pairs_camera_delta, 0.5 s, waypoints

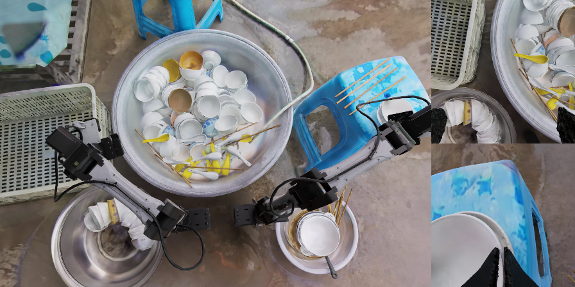R 607 -57 903, 62 -18 76, 25 97 3, 7. L -357 11 899, -14 -18 97, 95 -30 9, 93. Camera 1418, 0 -27 -96

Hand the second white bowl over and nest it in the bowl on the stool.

R: position x=+7 y=+5 z=-1 rotation rx=+1.0 ry=+3.2 rz=-0.5 grip=-7 | L: position x=+0 y=+0 z=+0 rotation rx=+0.0 ry=+0.5 rz=-0.4 grip=+1
